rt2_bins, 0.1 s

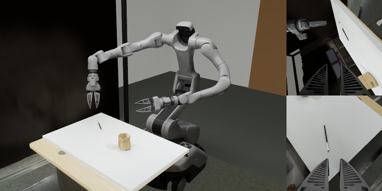R 555 -310 99, 26 23 -94, 73 -68 3, 35. L 446 19 146, 87 -50 -1, 23 42 -88, 38. Base. Camera 1730 1125 847, -73 -60 -34, -63 77 0

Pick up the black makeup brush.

0 128 128 128 128 128 128 179 128 128 128 128 128 128 170 132 127 128
